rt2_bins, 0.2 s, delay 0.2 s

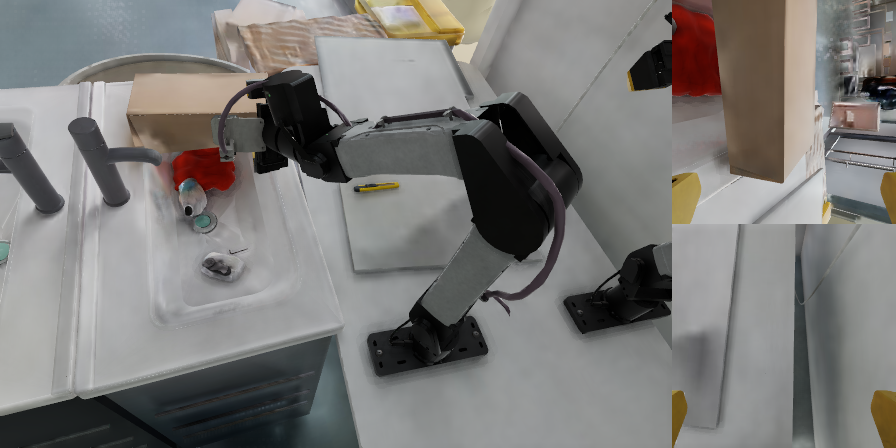R 275 -240 310, 45 1 -89, 1 -100 -1, 94. L 395 430 175, 83 34 -44, 48 -1 88, 94. Camera -171 467 663, 55 -22 -81, -22 -97 11

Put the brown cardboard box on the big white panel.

0 128 128 128 128 128 128 0 133 129 125 127 127 129 0
